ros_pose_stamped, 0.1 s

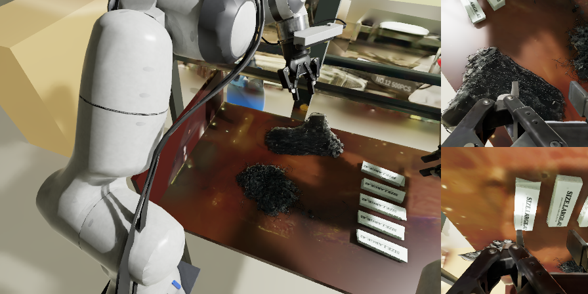R 535 -343 114, 8 56 -82, -99 14 -1, 52. L 598 33 212, -33 -41 -85, -79 61 1, 59. Camera -119 12 731, 61 25 -75, 37 -93 -1
right_pose: {position: {x: 0.5352, y: -0.3428, z: 0.1138}, orientation: {x: -0.626, y: 0.720, z: 0.194, w: 0.227}}
right_gripper: {position: 0.0519}
left_pose: {position: {x: 0.5983, y: 0.0325, z: 0.2118}, orientation: {x: 0.425, y: -0.863, z: 0.116, w: 0.248}}
left_gripper: {position: 0.0587}

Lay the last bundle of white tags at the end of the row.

right_pose: {position: {x: 0.5295, y: -0.3423, z: 0.1160}, orientation: {x: -0.628, y: 0.722, z: 0.190, w: 0.221}}
right_gripper: {position: 0.0515}
left_pose: {position: {x: 0.5984, y: 0.0326, z: 0.2119}, orientation: {x: 0.424, y: -0.863, z: 0.117, w: 0.248}}
left_gripper: {position: 0.0588}
